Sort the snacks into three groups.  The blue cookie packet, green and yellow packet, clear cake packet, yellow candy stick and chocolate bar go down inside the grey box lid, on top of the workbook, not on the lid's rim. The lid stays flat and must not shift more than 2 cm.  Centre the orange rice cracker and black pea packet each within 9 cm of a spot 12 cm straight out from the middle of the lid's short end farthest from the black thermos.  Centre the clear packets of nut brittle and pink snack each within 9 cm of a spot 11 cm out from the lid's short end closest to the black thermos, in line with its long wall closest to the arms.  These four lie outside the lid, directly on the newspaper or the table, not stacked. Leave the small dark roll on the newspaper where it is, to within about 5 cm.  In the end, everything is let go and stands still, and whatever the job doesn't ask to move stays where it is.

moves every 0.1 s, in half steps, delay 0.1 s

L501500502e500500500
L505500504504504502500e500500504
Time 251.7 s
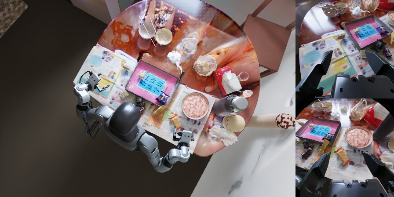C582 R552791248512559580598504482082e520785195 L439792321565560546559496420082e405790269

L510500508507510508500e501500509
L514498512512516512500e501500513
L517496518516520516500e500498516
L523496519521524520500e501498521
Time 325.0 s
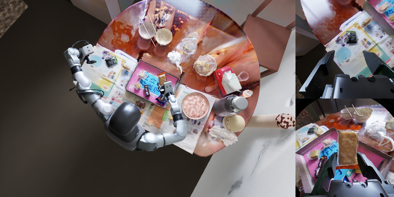C582 R518813325465547581594516531046e543772246 L419797359548584523538503407072e416756306

R373488564491482496500e447496595
R369484553490480492500e441490589
R369484539491480489500e434484581
R373486525491478485500e431480572
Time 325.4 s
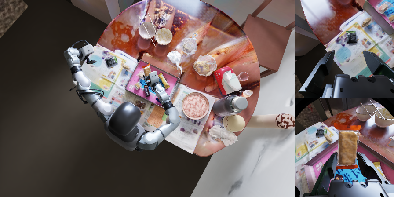C582 R494811335457554573590515542046e533772262 L419797359548584523538503407072e416756306

R382488512493478481500e431476560
R386490500493478481500e430476551
R398492493495480480500e433476540
R408494487495482480500e436476533
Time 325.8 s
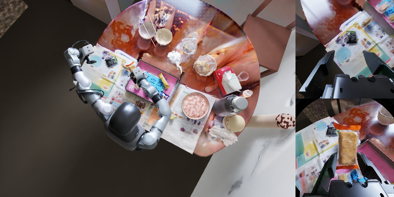C582 R473810335454562563584508553046e521768272 L419797359548584523538503407072e416756306

R421496484498484480500e443478525
R434498483499486482500e450482518
R447498485501486486500e459486513
R461496489502490487500e467488508
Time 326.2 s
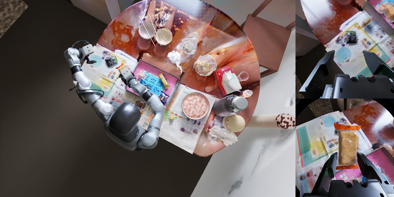C582 R461810332455568558580501560046e512765276 L419797359548584523538503407072e416756306

R474496492502492492500e478492506
R484494496502496496500e488494503
R488492500
R487492501
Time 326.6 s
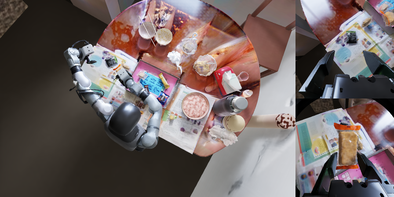C582 R460811331457570557579498561046e510765276 L419797359548584523538503407072e416756306

R487490501
R487490501
R490492499
R493494500
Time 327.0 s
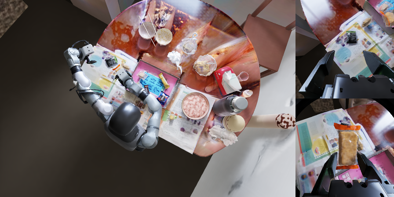C582 R459811331457570557578498562046e509764277 L419797359548584523538503407072e416756306

R496496500
hold
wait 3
R498512501500500500490
R496522500
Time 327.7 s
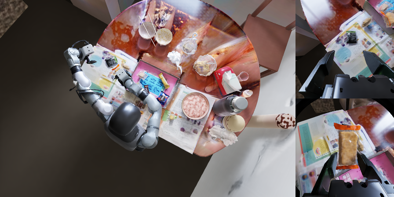C582 R458810332456569558578498563046e509765277 L419797359548584523538503407072e416756306

R497524499
R500528500
R498532501
R498530501
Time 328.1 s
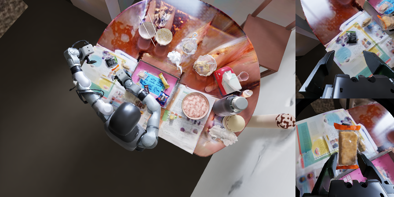C582 R456814332456569557578498563046e507767276 L419797359548584523538503407072e416756306

R501530502
R500534500
R499530498
R500530500
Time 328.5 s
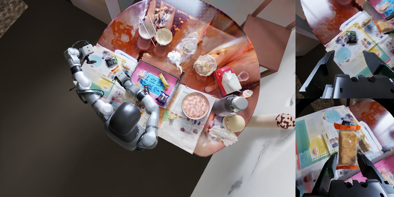C582 R456818332456569558578498562046e505769276 L419797359548584523538503407072e416756306

R499532498
R499530498
R499530498
R500534500
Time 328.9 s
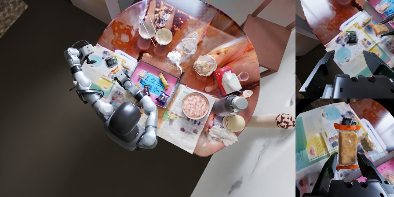C582 R455822332456568558578498562046e502771275 L419797359548584523538503407072e416756306

R499530498
R502524499
R502522499
R502522496
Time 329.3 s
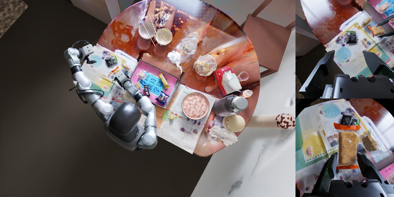C582 R455826333456568558579498562046e500773274 L419797359548584523538503407072e416756306

R502520496
R502514496498498497517
R502512496498498497517
R501510495498498497511
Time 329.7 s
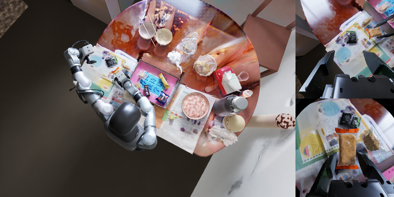C582 R454827333456569558578498562060e499774274 L419797359548584523538503407072e416756306

R502508496
R501508495
R502508496
R501506497
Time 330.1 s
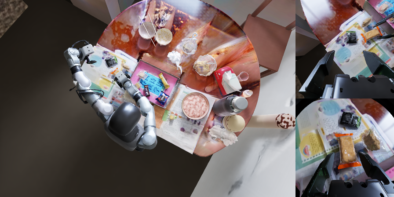C582 R455828332456569558578498562061e499773274 L419797359548584523538503407072e416756306

R502494496
R504482495
R507460491
R510442489
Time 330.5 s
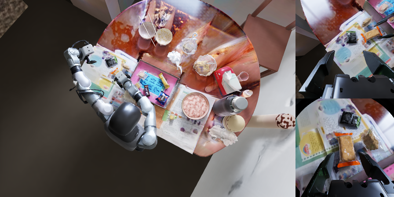C582 R456825332457570558578496563061e501772275 L419797359548584523538503407072e416756306

R517452490498498501500
R517472490497496499500
R519484493496496498500
R527484498498496497500
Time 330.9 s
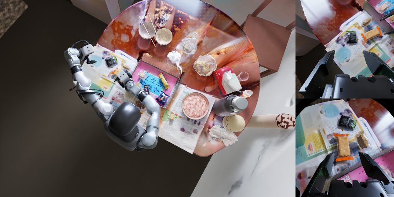C582 R460820331458571557577494564061e508769276 L419797359548584523538503407072e416756306

R527484498498496497500
R528486500500496496500
R520488498
R523490500498496497500
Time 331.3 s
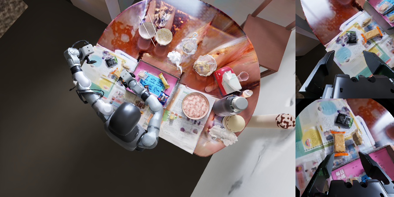C582 R466818331459573555575492565061e512766276 L419797359548584523538503407072e416756306

R527490502498496497500
R531492505500496496500
R534492506501496495500
R534490506501496495500
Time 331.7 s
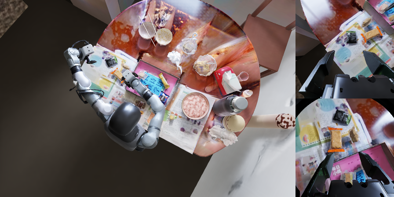C582 R471818331460575553573491568061e515764275 L419797359548584523538503407072e416756306

R534490506500498496500
R534490506500498496500
R534490506501498495500
R534490506501496495500
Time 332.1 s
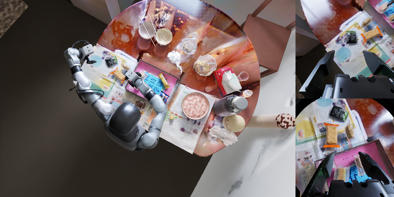C582 R477817331462576552572489569061e517763275 L419797359548584523538503407072e416756306

R534490506500496493500
R534490506501496495500
R532490507501498495500
R529490506501498495500
